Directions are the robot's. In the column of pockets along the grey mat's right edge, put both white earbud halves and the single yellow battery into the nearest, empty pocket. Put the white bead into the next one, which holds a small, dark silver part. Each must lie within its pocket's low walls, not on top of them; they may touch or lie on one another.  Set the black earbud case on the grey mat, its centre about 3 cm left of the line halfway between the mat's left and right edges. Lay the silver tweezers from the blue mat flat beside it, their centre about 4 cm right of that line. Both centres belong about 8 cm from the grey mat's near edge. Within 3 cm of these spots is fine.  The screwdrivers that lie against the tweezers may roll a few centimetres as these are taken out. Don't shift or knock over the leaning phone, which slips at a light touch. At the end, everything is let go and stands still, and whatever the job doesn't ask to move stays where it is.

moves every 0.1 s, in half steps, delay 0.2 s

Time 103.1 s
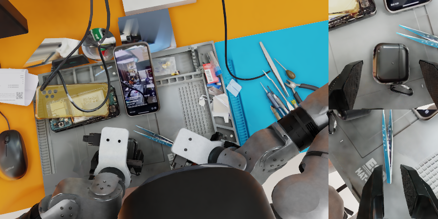C581 R506665256445579526542499591019e567612269 L477664257505587549599500490065e437631213

L504498499
L504498499
L502496500
L502496500
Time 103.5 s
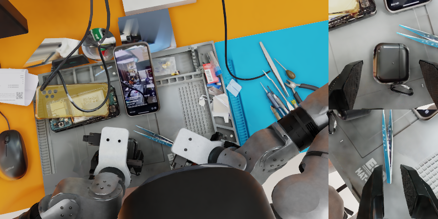C581 R506665256445579526542499591019e567612269 L477664257505587549599500490065e436631213

L504496499
L502496500
Le496494501
hold
L504498499
L504498501
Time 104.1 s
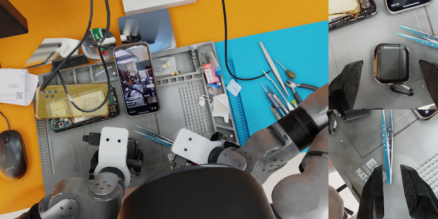C581 R506665256445579526542499591019e567612269 L476664257505587549599500490065e437631213

L504496501
L504496501
L504496501
L504498499
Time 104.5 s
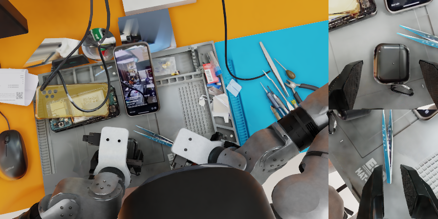C581 R506665256445579526542499591019e567612269 L476664257505587549599500490065e436631213

done
